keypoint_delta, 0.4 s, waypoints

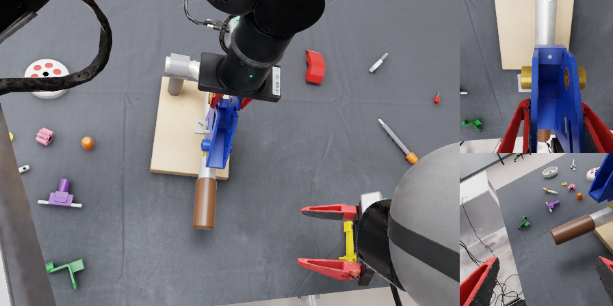R 228 463 50, -92 37 14, 27 33 91, 73. L 106 455 242, 0 100 0, 100 0 -4, 31. Camera 700, 22 92 33, 97 -24 0

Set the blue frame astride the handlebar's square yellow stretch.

R500500501500499496502503503 L499506500470501501531501499
